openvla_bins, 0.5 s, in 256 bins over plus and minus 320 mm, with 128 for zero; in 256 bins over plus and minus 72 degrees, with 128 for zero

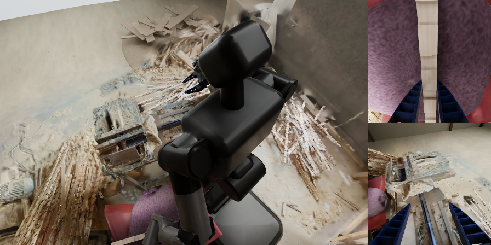R 10 -197 1005, -86 36 37, -13 -84 53, 69. L -124 606 1015, 2 52 85, 27 82 -51, 25. Camera 1017, 0 -52 -85

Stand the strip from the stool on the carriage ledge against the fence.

128 128 128 128 128 128 174 125 128 124 128 126 125 0
